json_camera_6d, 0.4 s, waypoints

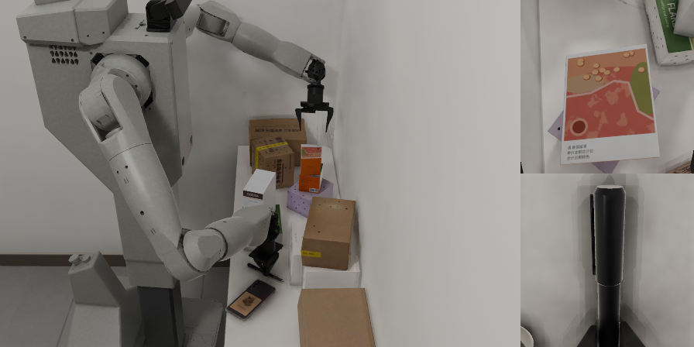R 20 320 2028, 1 85 52, 56 -44 70, 12. L 190 -161 2227, -7 99 -10, -99 -6 9, 89. Camera 1421, 0 -83 -56
{"right": {"position": [0.020, 0.320, 2.028], "rotation": [-0.829, -0.288, 0.480, 0.560, -0.437, 0.704], "gripper": 0.012}, "left": {"position": [0.190, -0.161, 2.227], "rotation": [-0.083, -0.107, -0.991, -0.994, -0.058, 0.090], "gripper": 0.089}}

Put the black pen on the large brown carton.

{"right": {"position": [0.022, 0.315, 2.034], "rotation": [-0.827, -0.287, 0.484, 0.561, -0.467, 0.683], "gripper": 0.001}, "left": {"position": [0.190, -0.161, 2.228], "rotation": [-0.083, -0.107, -0.991, -0.994, -0.058, 0.090], "gripper": 0.090}}
